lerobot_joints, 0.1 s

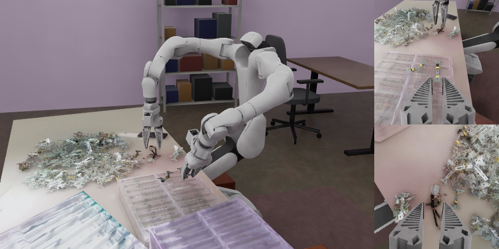R joints 15 -9 -115 -69 88 -71 20, 517 -30 62, -1 1 -100, 88 -47 -1, 61. L joints 3 80 101 -72 -37 -12 -75, 477 387 96, 8 -56 -83, -99 -13 0, 33. Camera 955 1692 827, -32 -88 -34, -94 34 0
{"right_j1.pos": 15.4, "right_j2.pos": -9.3, "right_j3.pos": -114.7, "right_j4.pos": -69.5, "right_j5.pos": 87.5, "right_j6.pos": -71.2, "right_j7.pos": 20.0, "right_grip.pos": 51, "left_j1.pos": 2.8, "left_j2.pos": 80.1, "left_j3.pos": 100.7, "left_j4.pos": -71.5, "left_j5.pos": -37.3, "left_j6.pos": -11.9, "left_j7.pos": -75.3, "left_grip.pos": 27}

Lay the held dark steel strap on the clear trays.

{"right_j1.pos": 15.5, "right_j2.pos": -9.3, "right_j3.pos": -114.9, "right_j4.pos": -69.2, "right_j5.pos": 87.4, "right_j6.pos": -71.1, "right_j7.pos": 20.2, "right_grip.pos": 52, "left_j1.pos": 1.2, "left_j2.pos": 80.0, "left_j3.pos": 103.7, "left_j4.pos": -71.3, "left_j5.pos": -37.8, "left_j6.pos": -12.5, "left_j7.pos": -74.7, "left_grip.pos": 18}
